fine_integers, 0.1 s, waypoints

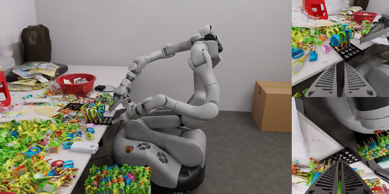R 323 108 69, 34 61 -71, -87 49 0, 6. L 225 273 61, 77 -33 -55, -39 -92 0, 21. Base. Camera -430 1804 829, 27 -90 -34, -96 -28 0
32308,10841,6880,-12258,20925,5016,617,22545,27274,6133,25539,-5104,13843,2077,0,0,0

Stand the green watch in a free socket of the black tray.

32850,11834,5680,-12312,20872,4976,0,22496,27249,6167,25604,-5089,13824,2072,-29,15,3
